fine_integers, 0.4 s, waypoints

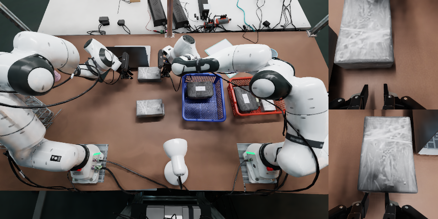R 560 61 49, 0 42 -91, 100 1 0, 31. L 556 296 42, -1 -44 -90, -100 0 1, 30. Camera -11 34 933, 32 2 -95, 0 -100 -2
55990,6103,4946,-19681,-19926,-4408,3065,55611,29561,4229,19657,-19689,4481,2961

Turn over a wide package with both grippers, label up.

56196,7702,4346,-19811,-19960,-4164,3093,56402,27558,3429,19838,-19569,4580,2963
